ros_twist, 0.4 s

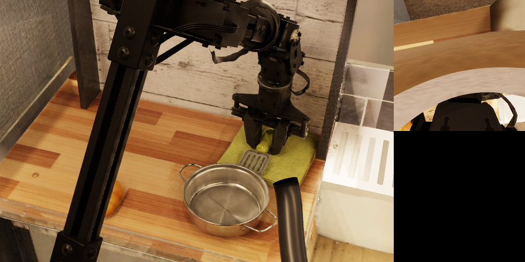R 387 -83 23, 2 1 -100, -17 -99 -1, 21. Camera -208 -183 564, 71 23 -66, 31 -95 0

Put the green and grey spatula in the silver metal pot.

twist: {linear: {x: 0.013, y: -0.002, z: 0.049}, angular: {x: 0.00, y: 0.00, z: -0.02}}
gripper: {position: 0.000}
